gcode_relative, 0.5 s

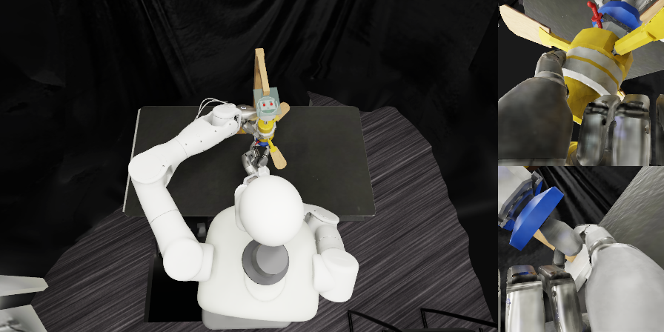R 547 13 126, 84 -46 28, -48 -88 1, 26, tips -41 -84 199, -38 -117 199, -17 -80 100, 3 -81 93, 21 -87 83. L 545 26 263, -14 -48 -86, 96 -27 -1, 75, tips -45 62 201, -46 154 200, -13 80 100, 8 81 93, 26 87 83. Camera 1 43 1275, 35 2 -94, 9 -100 1

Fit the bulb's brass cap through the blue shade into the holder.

T1 G91 G1 X-0.3 Y-0.1 Z3.6 A0.1 B0.1 C0.1 S0.0
T2 G91 G1 X0.0 Y0.0 Z0.0 A0.0 B0.0 C0.0 S30.4
